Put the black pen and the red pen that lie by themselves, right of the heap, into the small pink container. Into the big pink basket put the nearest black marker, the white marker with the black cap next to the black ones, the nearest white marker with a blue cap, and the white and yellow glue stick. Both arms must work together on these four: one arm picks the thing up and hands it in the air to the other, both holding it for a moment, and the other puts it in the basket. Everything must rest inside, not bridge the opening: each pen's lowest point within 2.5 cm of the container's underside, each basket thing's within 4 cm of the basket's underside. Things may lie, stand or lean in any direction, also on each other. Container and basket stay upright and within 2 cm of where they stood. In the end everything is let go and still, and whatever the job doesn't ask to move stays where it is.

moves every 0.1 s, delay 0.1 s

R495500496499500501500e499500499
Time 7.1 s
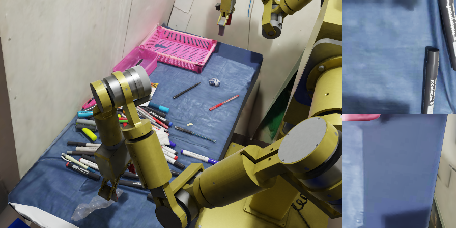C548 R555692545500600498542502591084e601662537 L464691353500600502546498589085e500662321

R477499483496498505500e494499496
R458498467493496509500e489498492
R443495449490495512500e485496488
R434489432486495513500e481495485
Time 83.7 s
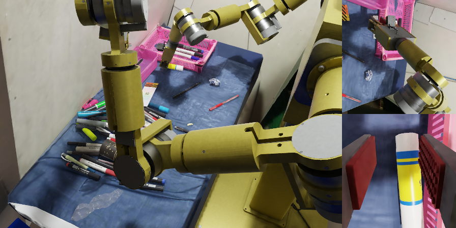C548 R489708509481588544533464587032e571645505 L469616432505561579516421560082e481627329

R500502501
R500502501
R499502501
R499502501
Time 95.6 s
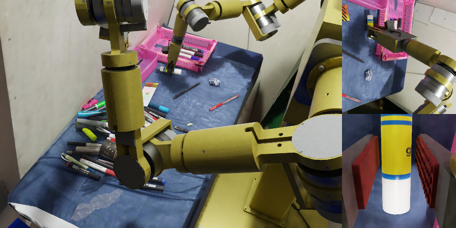C548 R495713505486596523524481595025e575648515 L469615432505561579516421560082e481627329

R500500500500500500495
R500500500500500500495
R500500500500500500494
R501492498500500500504
R503483495
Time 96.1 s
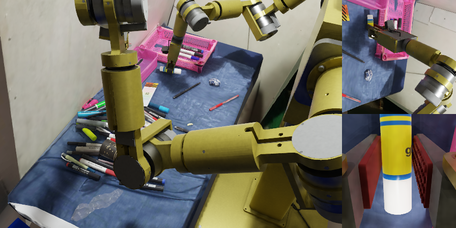C548 R496713505486596523524481595022e575648515 L469615432505561579516421560082e481627329

R503476494498501501500
R504472495497502501500
R506475502497503502500
R508479508496504502500
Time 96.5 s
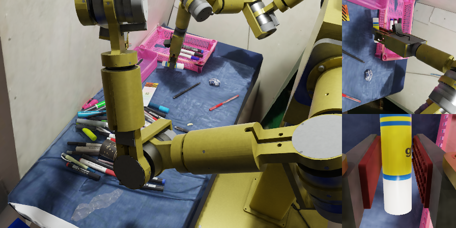C548 R498704503486597521527483595022e574646516 L469615432505561579516421560082e481627329

R508488511496504501500e505497519
R506494511497503501500e506498519
R506496513497502501500
R505497511497502502500
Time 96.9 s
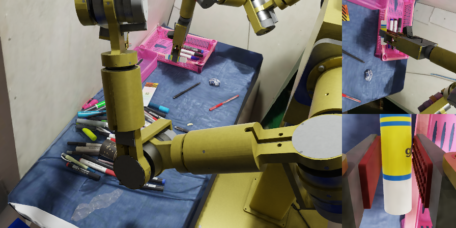C548 R501699507485597516532489594022e576646522 L469615432505561579516421560082e481627329

R506498511497503501500
R506498511497503501500
R506498511497503501500
R506499511496503501500e509502514
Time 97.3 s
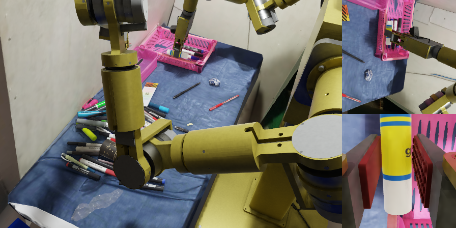C548 R503697512483598512536494593022e579647526 L469615432505561579516421560082e481627329

R505501511496503502500e510503514
R506502512497503501500
R506504510
R505506510
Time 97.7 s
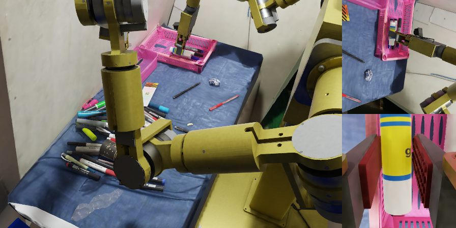C548 R506698517482598508540500592022e583649531 L469615432505561579516421560082e481627329

R505509508
R504510507
R503511505
R502512504
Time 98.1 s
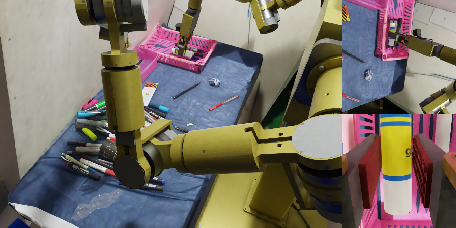C548 R508702520483598508540500591022e586651533 L469615432505561579516421560082e481627329

R502512503
R502512502
R501512502
R501512501
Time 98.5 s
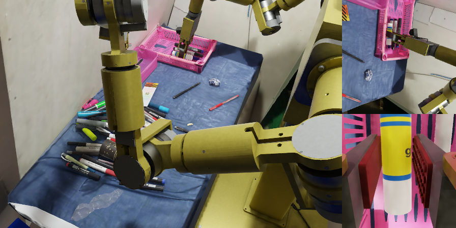C548 R508707521482598507541501591022e588654534 L469615432505561579516421560082e481627329

R501511501
R500510501
R500507500
R500505500
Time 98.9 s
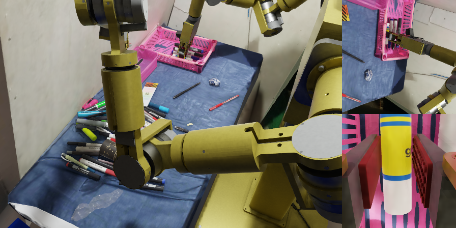C548 R508711521482598507541501591022e590656534 L469615432505561579516421560082e481627329

R500503500500500500514
R501501500500500500511
R500500500500500500508
hold
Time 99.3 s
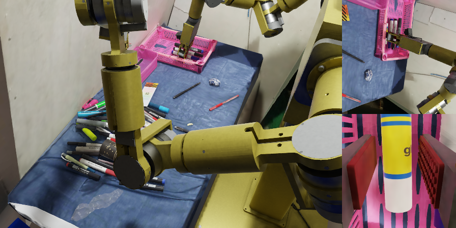C548 R508712521482598507541500591031e590656534 L469615432505561579516421560082e481627329

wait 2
R500489499
R501479499
R501466492500501501500
R502458486500503501500
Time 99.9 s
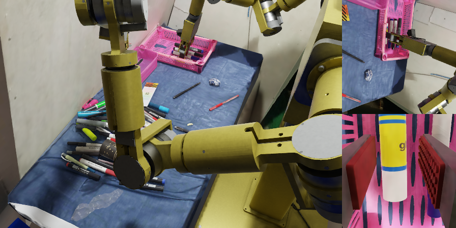C548 R510707521483598508541499591032e588654534 L469615432505561579516421560082e481627329

R503458474499504501540
R505460465499505500540
R506463460499504500540
R506465457499504501521
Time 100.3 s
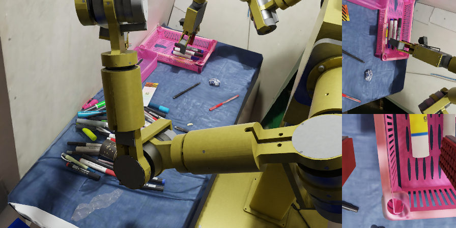C548 R512689510484598509548500588067e580649527 L469615432505561579516421560082e481627329

R506468459499505501510
R506470460499504500500e482479482
R505477469499503500500e486479493
R504483480500502500500
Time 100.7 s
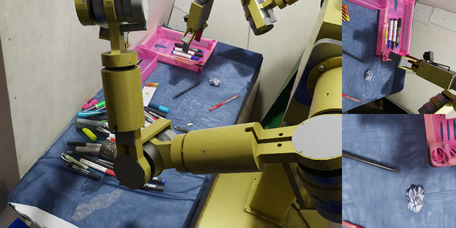C548 R515676493484598508555502584081e572643517 L469615432505561579516421560082e481627329

R501491490496524502500
R499498496492546505500e500504490
R500501498491550505500e501505493
R501500500491549504500
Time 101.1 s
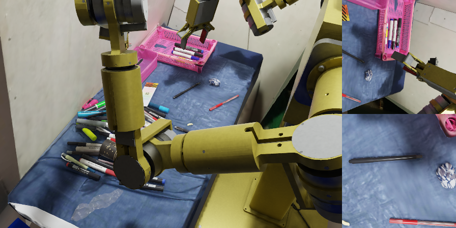C548 R516672489483598509587510548081e570641511 L469615432505561579516421560082e481627329

R501500498491549505500
R500501498491550505500
R500501498494527502500e500501497
R500500497499503500500e499496510
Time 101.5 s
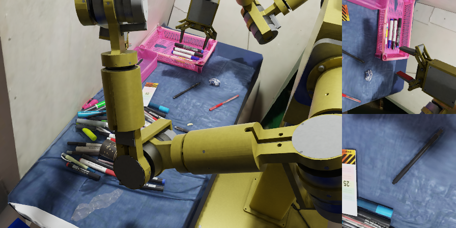C548 R516672489483598508596519478081e571645503 L469615432505561579516421560082e481627329

R500500502
hold
hold
hold
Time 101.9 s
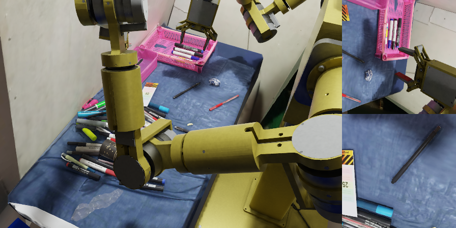C548 R516673489483598509595518476081e571644505 L469615432505561579516421560082e481627329

R500503499499502500500e501501501
R499513497497508499500e503506502
R498526494495514498500e507511503
R500536492493518497500e510515505
R502542491492521496500e512518506
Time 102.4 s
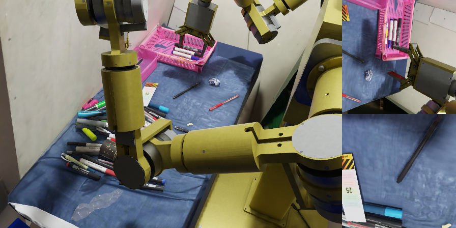C548 R515680486485599505590516460081e573647506 L469615432505561579516421560082e481627329

R503545490493522495500e513518506
R505545490494522495500e513517505
R507540491494520496500e513516505
R507532493495515496500e511513504
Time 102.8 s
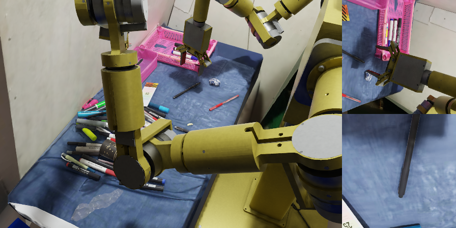C548 R516698482492600498572505430081e578654508 L469615432505561579516421560082e481627329

R504519497498509497500e506507501
R502507499500503499500e502502500
hold
hold
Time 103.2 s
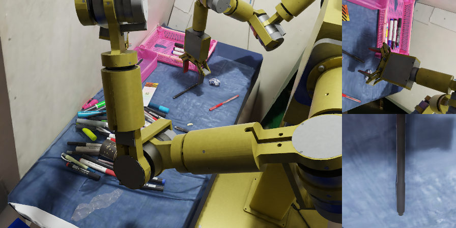C548 R518705480495600496563500423081e580657509 L469615432505561579516421560082e481627329

hold
hold
R498502498500500500460
R497504496500500500460
R497505496500500500460e498494510
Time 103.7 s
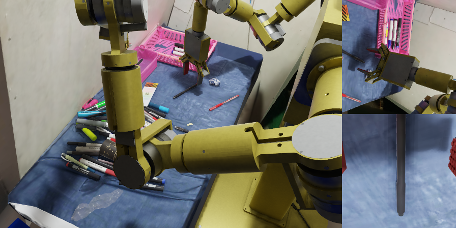C548 R518706480495600496563500423063e580657510 L469615432505561579516421560082e481627329

R497505496500500500477e497493514
R497506499
R497506499
R499507498
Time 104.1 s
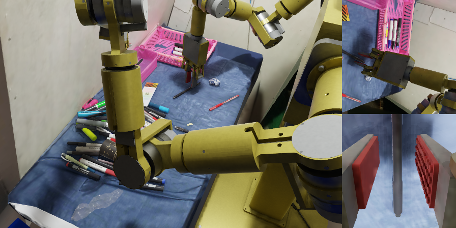C548 R516709478495600496563500423027e580656512 L469615432505561579516421560082e481627329

R499507498e500497509
R500506499e500496511
R500506502
R500506501
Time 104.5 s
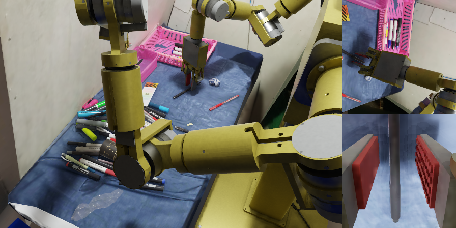C548 R516712477495600496563500423027e580655514 L469615432505561579516421560082e481627329

R500505500
R500504500
R500504500
R500503500
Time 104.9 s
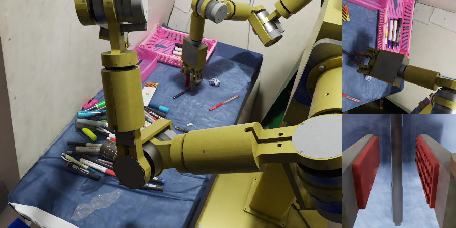C548 R516713477495600496563500423027e580655514 L469615432505561579516421560082e481627329

hold
R500502500
R500502500
R500502500
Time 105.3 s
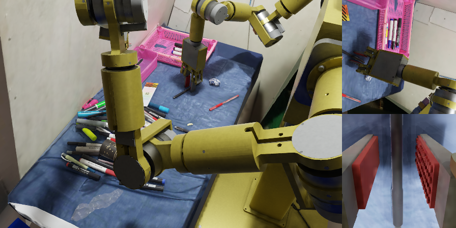C548 R516714477495600496563500422027e580656514 L469615432505561579516421560082e481627329

R500502500
R500502500e500498505
R500502500e500498505
R500500500
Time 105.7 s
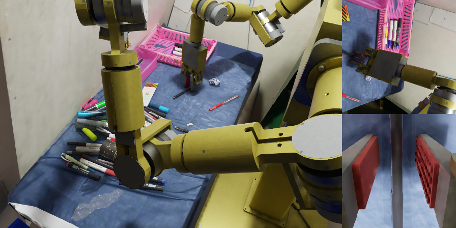C548 R516715477495600496563500423027e580656515 L469615432505561579516421560082e481627329

R500500500
R499496500
R501495500
R500498500
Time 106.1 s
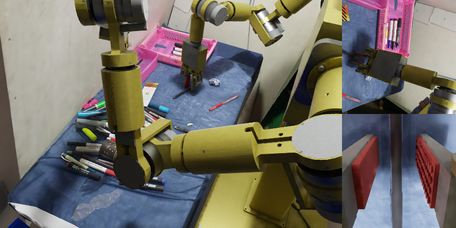C548 R516715477495600496563500423028e580655515 L469615432505561579516421560082e481627329

hold
hold
R500500500500500500491
R500501500500500500491
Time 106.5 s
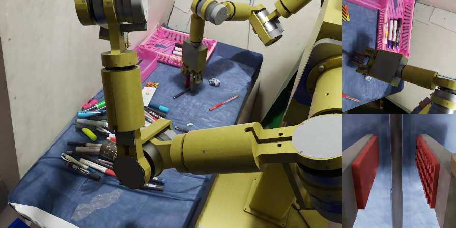C548 R516715477495600496563500423027e580655515 L469615432505561579516421560082e481627329

R500502500500500500494
hold
hold
hold
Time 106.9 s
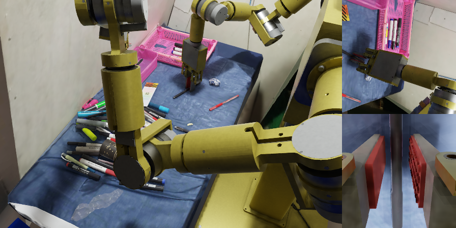C548 R516715477495600496563500423018e580655515 L469615432505561579516421560082e481627329

hold
R500501500
R500502500
R500502500
R500500500
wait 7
R500501500500500500490
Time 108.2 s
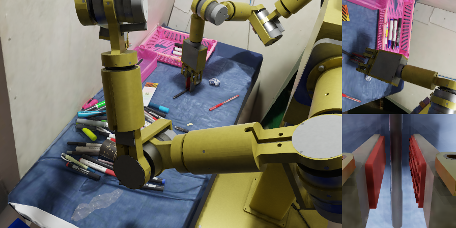C548 R516715477495600496563500423018e580655515 L469615432505561579516421560082e481627329

R500501500500500500490
R500501500500500500493
hold
hold
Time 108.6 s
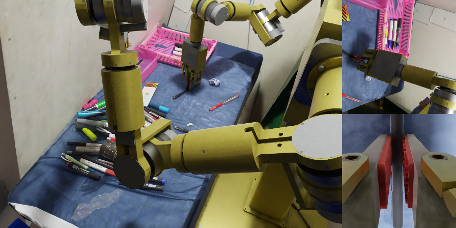C548 R516715477495600496563500423008e580655516 L469615432505561579516421560082e481627329

hold
R497491502
R494482503
R482475509500499502500
R472471515500497503500
R466470520501495504500
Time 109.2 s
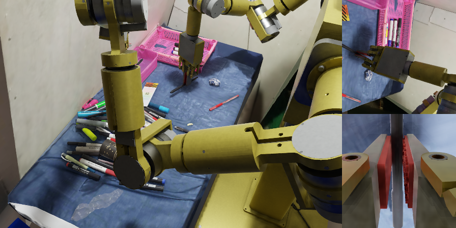C548 R511708480494600496565501424008e576650516 L469615432505561579516421560082e481627329

R463470521502494506500
R463471521502493507500
R463472522502492508500e491469516
R464473521502492509500e494471517
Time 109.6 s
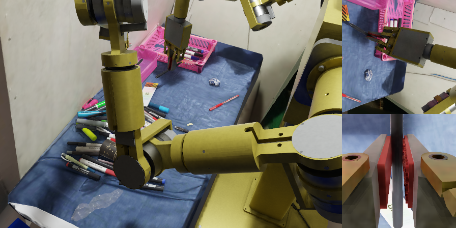C548 R495695488485599497572509431008e571638519 L469615432505561579516421560082e481627329

R465474523502492508500
R474480517501493506500
R481485511501494506500
R487496508501497504500
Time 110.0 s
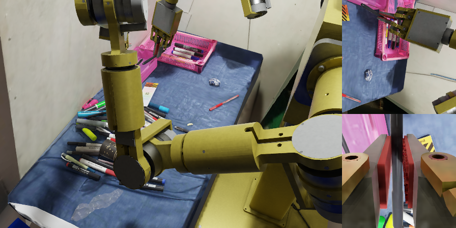C548 R482686495475597496579518441008e569628524 L469615432505561579516421560082e481627329

R491505506
R491508506
R491508505
R492508505500499501500
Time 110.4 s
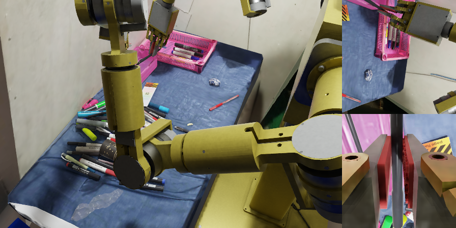C548 R477688499473596496579520442008e569627525 L469615432505561579516421560082e481627329

R492507505e499495503
R492508505e498493501
R492507506501499500500
R495504503
